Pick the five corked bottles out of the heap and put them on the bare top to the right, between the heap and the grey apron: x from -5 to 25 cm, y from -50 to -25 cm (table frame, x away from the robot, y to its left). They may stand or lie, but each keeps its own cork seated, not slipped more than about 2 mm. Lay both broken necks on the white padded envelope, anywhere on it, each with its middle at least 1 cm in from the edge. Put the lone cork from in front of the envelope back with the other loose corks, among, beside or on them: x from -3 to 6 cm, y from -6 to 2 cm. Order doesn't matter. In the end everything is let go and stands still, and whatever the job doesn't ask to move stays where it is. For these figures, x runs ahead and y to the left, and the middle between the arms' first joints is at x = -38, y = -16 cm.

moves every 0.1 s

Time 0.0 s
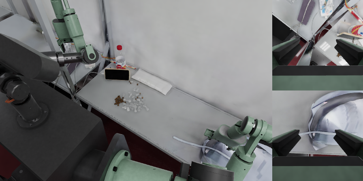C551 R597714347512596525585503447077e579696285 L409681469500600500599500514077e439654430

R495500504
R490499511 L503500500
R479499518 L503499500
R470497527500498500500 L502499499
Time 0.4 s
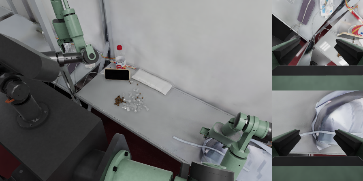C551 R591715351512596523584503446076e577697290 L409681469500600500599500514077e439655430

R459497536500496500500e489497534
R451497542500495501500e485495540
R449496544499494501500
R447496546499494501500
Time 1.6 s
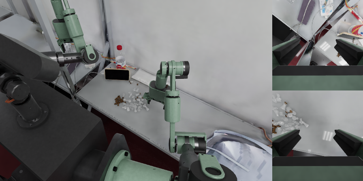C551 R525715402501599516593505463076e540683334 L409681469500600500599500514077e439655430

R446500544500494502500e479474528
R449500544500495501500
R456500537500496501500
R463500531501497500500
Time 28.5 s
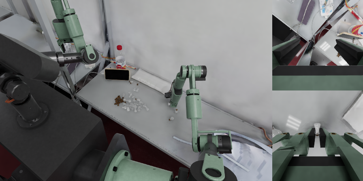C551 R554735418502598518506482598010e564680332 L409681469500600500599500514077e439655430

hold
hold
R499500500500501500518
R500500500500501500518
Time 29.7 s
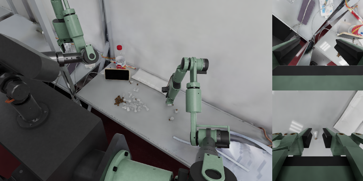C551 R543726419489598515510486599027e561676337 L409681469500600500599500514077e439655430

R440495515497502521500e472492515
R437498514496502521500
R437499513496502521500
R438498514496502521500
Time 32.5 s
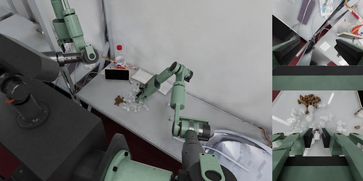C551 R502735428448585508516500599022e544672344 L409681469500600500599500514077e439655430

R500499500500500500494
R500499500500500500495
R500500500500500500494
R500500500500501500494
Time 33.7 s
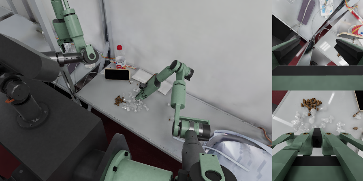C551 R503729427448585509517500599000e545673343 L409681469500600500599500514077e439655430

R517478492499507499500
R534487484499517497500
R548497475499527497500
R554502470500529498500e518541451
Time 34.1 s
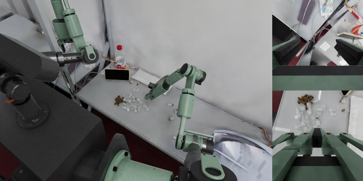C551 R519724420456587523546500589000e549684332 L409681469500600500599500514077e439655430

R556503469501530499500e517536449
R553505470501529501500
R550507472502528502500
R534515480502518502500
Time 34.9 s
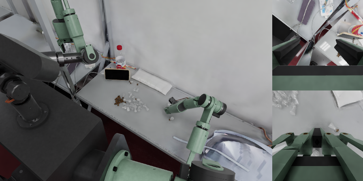C551 R544733407470585543582500558000e552699306 L409681469500600500599500514077e439655430

R500507500
R500503500
hold
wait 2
R500497500500500500527
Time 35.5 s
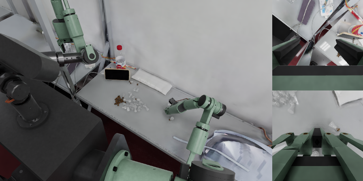C551 R544734407470585543582500558002e552700305 L409681469500600500599500514077e439655430

R500496500500500500527
R500493500500500500521
R500490500500500500505
R494486503500498500500
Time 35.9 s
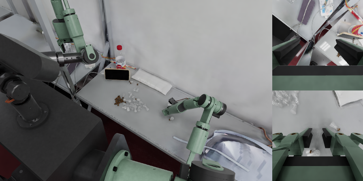C551 R544732406469585542581501558026e553699307 L409681469500600500599500514077e439655430

R488484506500496501500
R475490514500487502500
R462496521500479503500
R454498525501475505500
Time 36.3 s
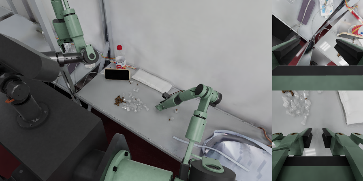C551 R531729412457584533565503576026e553693317 L409681469500600500599500514077e439655430

R450498527503473506500
R450498527504474507500
R451496527505475508500
R459498523505481507500
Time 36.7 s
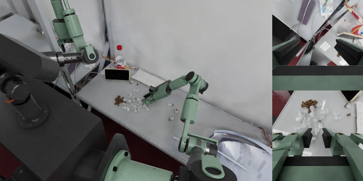C551 R510729423438577518531503595026e551683333 L409681469500600500599500514077e439655430

R467499519504487506500
R480503511502493503500
R491506505
R496504502
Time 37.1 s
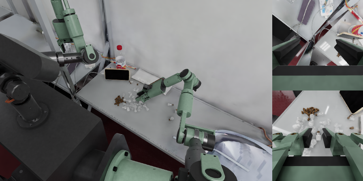C551 R503730427434573514522501597026e549677339 L409681469500600500599500514077e439655430

hold
hold
hold
R500503500
R499505501
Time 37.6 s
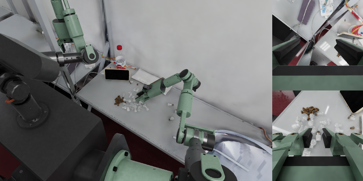C551 R502731427434573514522501597026e549677339 L409681469500600500599500514077e439655430

R499507501
R500508500
R500507500
R500506500
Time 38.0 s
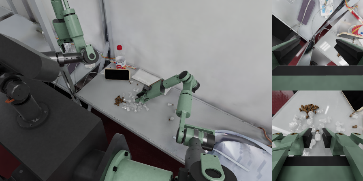C551 R502734427434573514522501597026e549677339 L409681469500600500599500514077e439655430

R500504500
R500502500
hold
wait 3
R499502500500499500495
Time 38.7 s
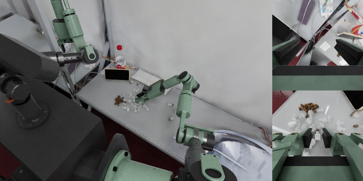C551 R502735427433573514522501598025e549677339 L409681469500600500599500514077e439655430

R499504501500499500495
R499503501500500501495
R500500501500500500494
R500500500500500500495
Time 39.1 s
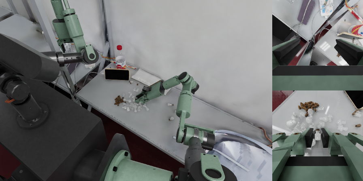C551 R502736427433573514521501598018e549677339 L409681469500600500599500514077e439655430

R500500500500500500494
R500500500500500500494
R500500500500500500495
R500499500500500500495
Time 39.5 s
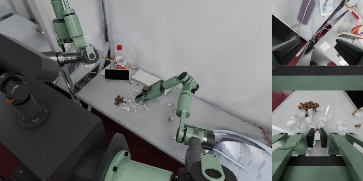C551 R502736427433573514521501598014e549677339 L409681469500600500599500514077e439655430

R500500500500500500495
R501497500500500500495
R500493499500500500507
R500488500
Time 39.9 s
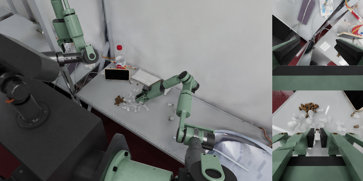C551 R502734427433573514521501598014e549677339 L409681469500600500599500514077e439655430

R500484500
R508480495500504499500
R517478491499507498500
R535488482499516497500
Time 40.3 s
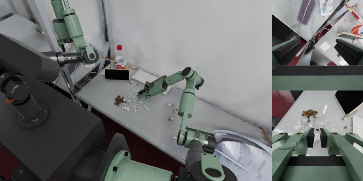C551 R507724426437575520531500595014e550681334 L409681469500600500599500514077e439655430

R549499473498525496500
R554504468499529498500
R555504468501530500500
R553504470502528501500e503530440
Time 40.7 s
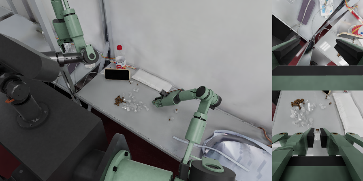C551 R530725414452576544568500574014e552696312 L409681469500600500599500514077e439655430

R551509470502527502500e499525442
R535515480502517501500
R518524488501508501500
R507522494501503501500
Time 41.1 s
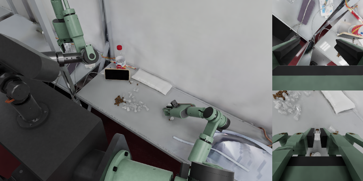C551 R544732406462574556583500556014e551703295 L409681469500600500599500514077e439655430

R501516498
R500510500
R500507500
R500503500
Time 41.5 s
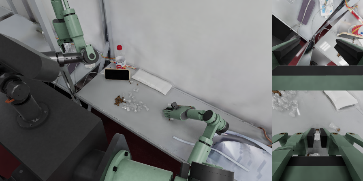C551 R544735407462573556583500556014e550704293 L409681469500600500599500514077e439655430

hold
hold
hold
R500500500500500500514
R500500500500500500510
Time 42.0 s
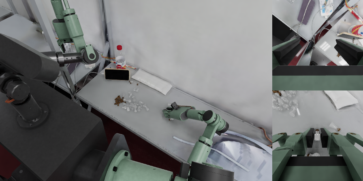C551 R544735407462573556583500556020e550704293 L409681469500600500599500514077e439655430

R500498500500500500507
R500497500
R500494500
R500491500
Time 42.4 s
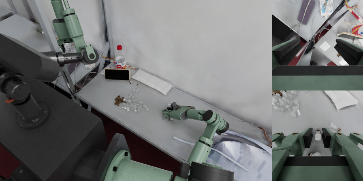C551 R544735406462574556583500556024e550704294 L409681469500600500599500514077e439655430

R497481502499501500500
R493473503498503500500
R476479513494508499500
R460487521490513499500
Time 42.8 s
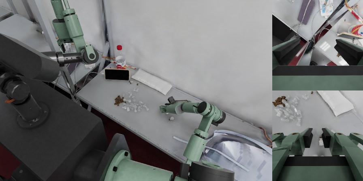C551 R537727409468578554588504547024e546702301 L409681469500600500599500514077e439655430

R450492526490515499500
R449498527490516498500e468487533
R447499527491517498500e472484533
R448499527492517497500
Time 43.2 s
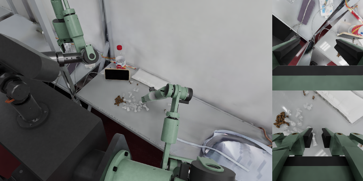C551 R515726420483586548598507521024e531696316 L409681469500600500599500514077e439655430

R448499527492518496500
R446498528493519496500e467469539
R447497528495518496500e494465546
R450497527495516496500
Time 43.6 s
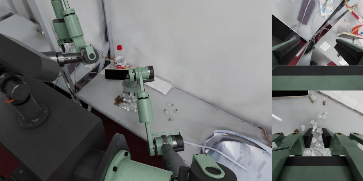C551 R492726431501592540599504490024e520683333 L409681469500600500599500514077e439655430

R460502523497510497500
R469506520500504497500
R484509511
R497509504
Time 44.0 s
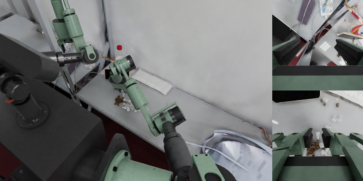C551 R481729437506592539599500483024e522670345 L409681469500600500599500514077e439655430

R500506500
hold
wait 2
R500504501
R500507501
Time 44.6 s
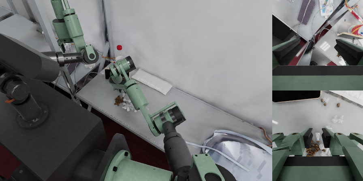C551 R481730438506592539599500483024e522670345 L409681469500600500599500514077e439655430

R500510500
R500513500
R500512499
R500509499
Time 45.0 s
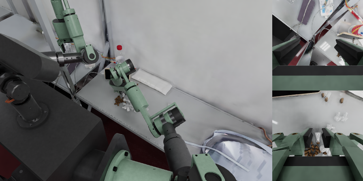C551 R481735438506592540599500484024e523672345 L409681469500600500599500514077e439655430

R499505500
R499503500
hold
hold
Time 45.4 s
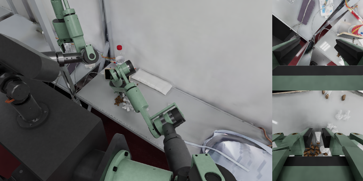C551 R481736438506592539599500483024e523672344 L409681469500600500599500514077e439655430

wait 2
R500500500500500500495
R500499500500500500495
R500499500500500500494
R500500500500500500494
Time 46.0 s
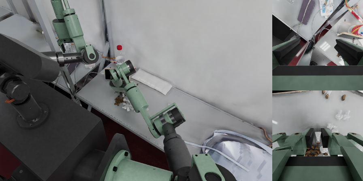C551 R481736438506592539599500483017e523672344 L409681469500600500599500514077e439655430

R500500500500500500495
R500500500500500500494
R500500500500500500495
R500499500500500500495
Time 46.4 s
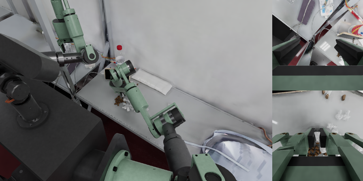C551 R481736438506592539599500483012e523672344 L409681469500600500599500514077e439655430

R500499500500500500495
R501500500500500500495
R500497500500500500495
R500494500500500500507
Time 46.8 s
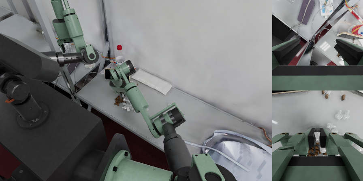C551 R481736437506592539599500483011e523672344 L409681469500600500599500514077e439655430

R500488500
R500483500
R507480496
R514478491
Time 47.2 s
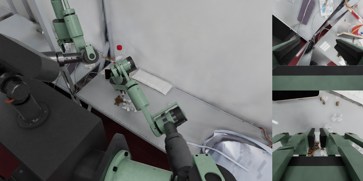C551 R483728436506592539599500483012e526672345 L409681469500600500599500514077e439655430

R528487480
R542496470
R549501465
R550501465
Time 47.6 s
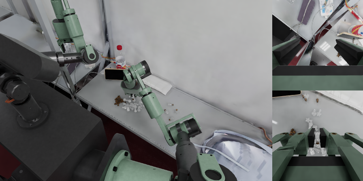C551 R500725424506591540599500483012e540680338 L409681469500600500599500514077e439655430

R550502463
R550501464
R550501464
R550502464
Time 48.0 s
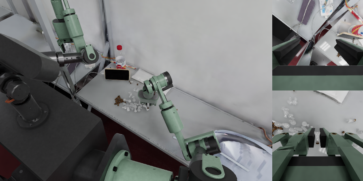C551 R521725410506591540599501483012e557688325 L409681469500600500599500514077e439655430

R546503466
R544506468
R530514478
R517520487
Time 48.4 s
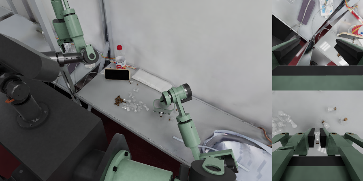C551 R537729399507592540598500483012e569692313 L409681469500600500599500514077e439655430

R507518494
R502516498
R500511500
R500506500
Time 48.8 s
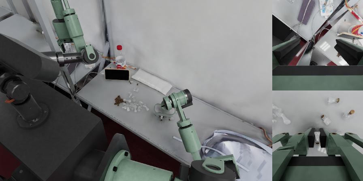C551 R537735398506592540599501483012e570695308 L409681469500600500599500514077e439655430

R500503500
hold
hold
hold
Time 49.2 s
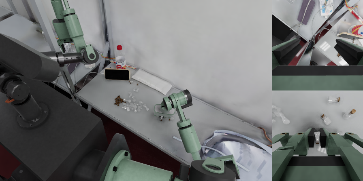C551 R537736398506592540599501483012e570695308 L409681469500600500599500514077e439655429

R501500499500499500514 L505503499500501500460
R501499500500500500510 L511505497500501500460
R500497500500500500508 L525511492500511500465
R500496500 L537515489501521501484e518504461
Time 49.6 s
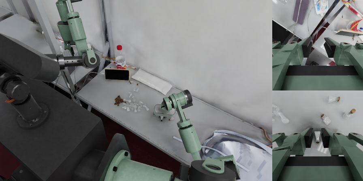C551 R538736397506592539599500483021e570695308 L417685467500600500600500503030e441657423

R500492500 L544519486501534501500e498525470
R500488500 L549521485500544501500
R503480499498500500500 L547524483500547503500
R505473497497500501500 L547524484500548503500
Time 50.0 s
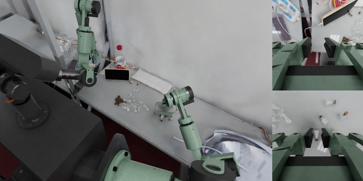C551 R538730396506593537599500483021e571692311 L438693462499600502581502442032e436670415

R519473490493500502500 L548524486500548503500
R534476481488500502500 L549524488500548503500
R543483476486500502500 L548525492500547503500
R548490474486500502500 L549526495499546503500
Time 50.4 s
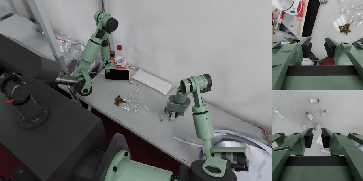C551 R553721388503598520599500484021e578685317 L459704458496600503520504402032e431675414

R550493473486501502500 L549527499499546503500
R548494472486501502500 L548527503499546503500e493495519
R540494478489500502500 L548528507499541503500e496489525
R533495482492500502500 L549530511499536502500
